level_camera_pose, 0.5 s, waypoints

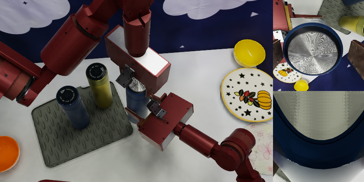R 3 739 310, -74 27 62, 64 0 77, 64. L 1 610 310, 0 100 0, -74 0 68, 74. Camera 962, 0 91 42, 100 0 0
R501685328426527562564500577064 L500652327500600500426500568074

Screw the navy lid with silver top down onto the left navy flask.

R501685328426527562564500577024 L501655328501600500426500567074
